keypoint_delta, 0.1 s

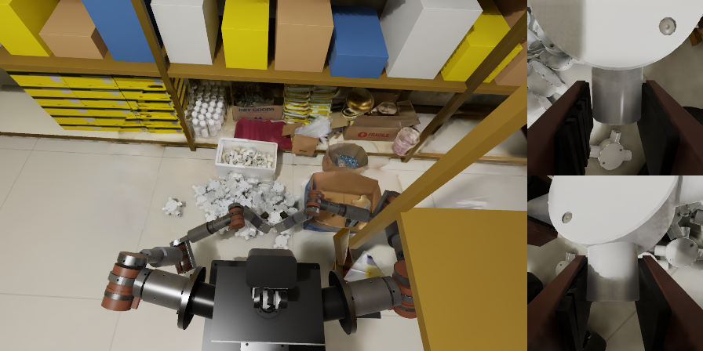R 114 1318 427, -37 92 11, 79 26 56, 23. L 37 1334 429, 49 87 1, 62 -34 -71, 24. Camera 1607, 2 88 47, 100 -2 0

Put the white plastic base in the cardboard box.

R500500500518506513482494487 L500500500512493487488507514
